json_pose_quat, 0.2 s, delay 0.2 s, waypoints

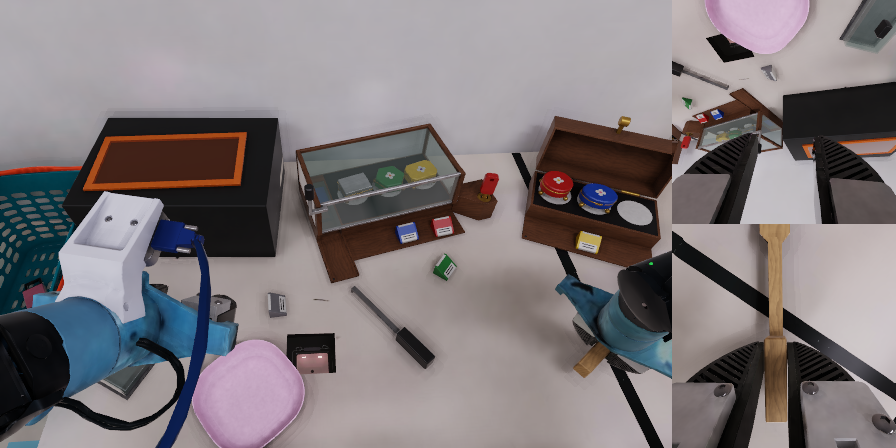R 208 -362 190, 18 -28 -94, -82 -57 1, 18. L 209 150 365, 62 -17 -77, 26 97 0, 48. Camera -15 15 752, 63 -4 -77, -6 -100 0
{"right": {"position": [0.208, -0.362, 0.190], "rotation": [0.083, 0.875, -0.454, 0.147], "gripper": 0.018}, "left": {"position": [0.209, 0.150, 0.365], "rotation": [0.338, 0.124, 0.932, -0.047], "gripper": 0.048}}

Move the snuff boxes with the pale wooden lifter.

{"right": {"position": [0.201, -0.369, 0.162], "rotation": [0.085, 0.859, -0.484, 0.144], "gripper": 0.000}, "left": {"rotation": [0.340, 0.127, 0.931, -0.047]}}
